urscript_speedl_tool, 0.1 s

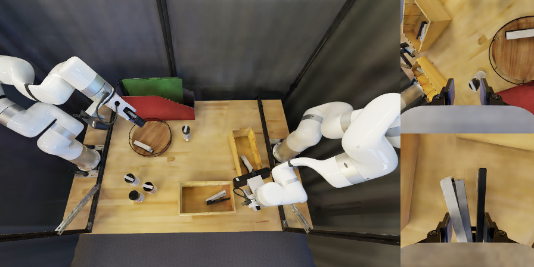R 254 954 89, 1 100 1, 95 -1 31, 40. L -255 666 369, 46 88 -15, -69 46 55, 37. Camera 1002, 0 90 43, 100 0 0

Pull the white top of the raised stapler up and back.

speedl(in_tool([0.007, 0.005, -0.200, 0.00, 0.00, 0.00]), a=5) # right
rq_move(255) # right
speedl(in_tool([-0.042, -0.106, -0.082, 0.23, -0.42, -1.19]), a=5) # left
rq_move(135) # left
